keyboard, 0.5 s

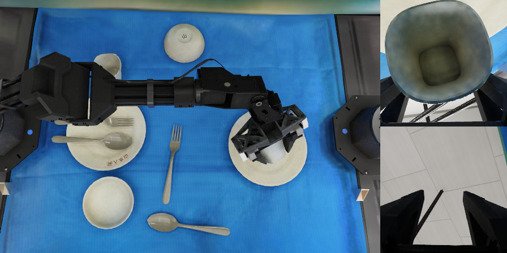R 138 469 -237, -13 95 -27, 41 30 86, 37. L 205 589 83, 40 83 -38, 86 -21 45, 52. Camera 678, 2 97 24, 100 -2 0

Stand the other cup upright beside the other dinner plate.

L> d1 f1 x13
